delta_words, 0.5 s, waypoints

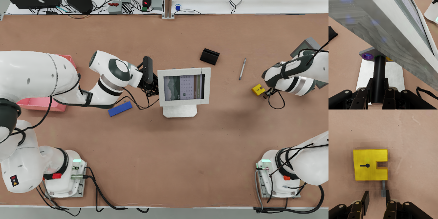R 586 1012 471, -2 100 -2, 83 3 56, 33. L -10 855 432, 73 68 -1, 5 -6 -100, 22. Camera 1036, 0 93 36, 100 0 0

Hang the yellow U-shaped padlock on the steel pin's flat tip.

R right 9 down 10 away 3 tipaway 1 tipright 1 close 1 L right 2 up 1 near 1 tipaway 0 close 22
